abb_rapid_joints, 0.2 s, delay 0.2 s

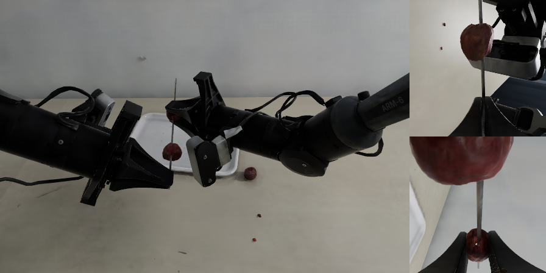R joints 19 118 -58 -36 -52 -76, 418 25 170, 57 81 -14, -1 17 99, 18. L joints -18 96 -50 -77 59 32, 268 36 177, 3 -86 -50, 2 -50 86, 2. Camera 1 -18 459, 77 -1 -63, -2 -100 -1
T_ROB_R: MoveAbsJ [19.3,118.4,-58.3,-35.7,-52.2,-75.6], vmax, fine, tool0;
T_ROB_R: g_MoveTo 18.1;
T_ROB_L: MoveAbsJ [-18.0,96.2,-50.0,-77.0,58.9,32.4], vmax, fine, tool0;
T_ROB_L: g_MoveTo 1.6;

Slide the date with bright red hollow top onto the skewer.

T_ROB_R: MoveAbsJ [21.4,115.6,-52.5,-31.9,-54.3,-78.9], vmax, fine, tool0;
T_ROB_R: g_MoveTo 16.5;
T_ROB_L: g_MoveTo 0.0;
